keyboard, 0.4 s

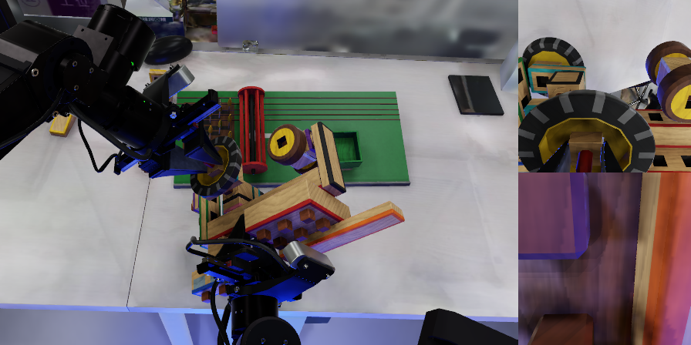R 14 539 288, -4 -5 100, 68 73 6, 31. L -43 470 341, 67 74 6, 74 -67 6, 19. Camera 701, 4 82 57, 100 -4 0

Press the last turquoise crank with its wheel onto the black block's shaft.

R> f1 x31 L> f2 w1 x19
